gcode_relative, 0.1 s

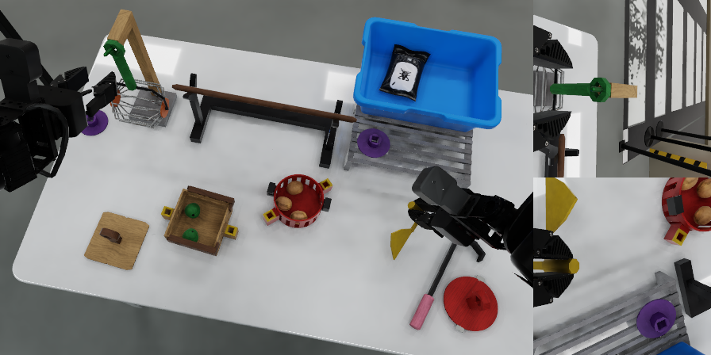R 466 -220 91, 36 29 -89, 88 -41 22, 16. L 538 397 276, 87 -2 -49, -2 -100 0, 46. Camera 142 22 896, 39 7 -92, 18 -98 0

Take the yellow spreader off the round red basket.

T1 G91 G1 X2.0 Y-5.5 Z-3.1 A-3.5 B1.4 C1.4 S0.0
T2 G91 G1 X0.0 Y0.0 Z0.0 A0.0 B0.0 C0.0 S45.9
